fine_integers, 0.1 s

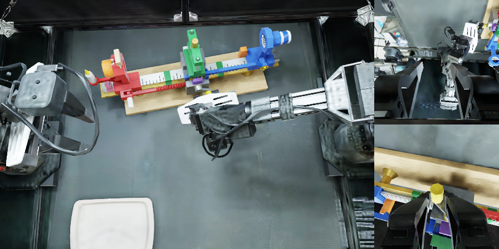R 130 -57 89, 53 -13 -84, -16 96 -25, 17. L -41 177 393, -10 -65 -75, 99 -5 -9, 39. Camera -171 13 885, 27 -1 -96, -3 -100 0
13010,-5660,8892,-2982,25678,-2656,1729,-4148,17724,39348,18543,18235,-7904,3857

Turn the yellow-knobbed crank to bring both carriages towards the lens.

13183,-5834,10173,-2943,25628,-2574,0,-4397,16586,38136,18757,18490,-7634,3926
